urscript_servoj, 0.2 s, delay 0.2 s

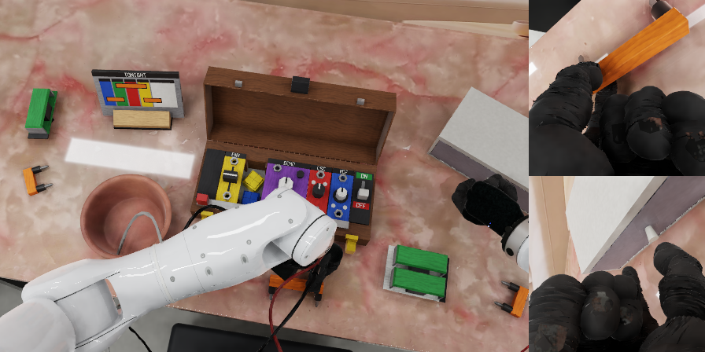R joints -39 -19 -5 -82 -105 12 -20, 477 -374 68, 51 -27 -82, -49 -87 -2, 31, tips 10 -124 199, 6 -169 199, 8 -122 129, 21 -120 123, 31 -118 111. L joints 61 -84 -27 -84 54 27 -71, 264 -90 29, -71 -25 -66, 68 0 -73, 10, tips 0 130 184, -5 157 187, -1 122 126, 9 123 120, 18 125 101. Camera 85 -24 957, 38 6 -93, 15 -99 0
servoj([-0.6876, -0.3361, -0.0942, -1.4293, -1.8314, 0.2155, -0.3479]) # right
rq_move(173) # right
set_thumb([0.010, -0.124, 0.199]) # right
set_index([0.006, -0.169, 0.199]) # right
set_middle([0.008, -0.122, 0.129]) # right
set_ring([0.021, -0.120, 0.123]) # right
set_little([0.031, -0.118, 0.111]) # right
servoj([1.0729, -1.4678, -0.4678, -1.4616, 0.9432, 0.4659, -1.2317]) # left
rq_move(229) # left
set_thumb([0.000, 0.130, 0.184]) # left
set_index([-0.005, 0.157, 0.187]) # left
set_middle([-0.001, 0.122, 0.126]) # left
set_ring([0.009, 0.123, 0.120]) # left
set_little([0.018, 0.125, 0.101]) # left

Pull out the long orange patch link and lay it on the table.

rq_move(176) # right
servoj([1.0729, -1.4674, -0.4677, -1.4632, 0.9430, 0.4659, -1.2316]) # left
rq_move(200) # left
set_thumb([-0.003, 0.126, 0.186]) # left
set_index([-0.006, 0.161, 0.189]) # left
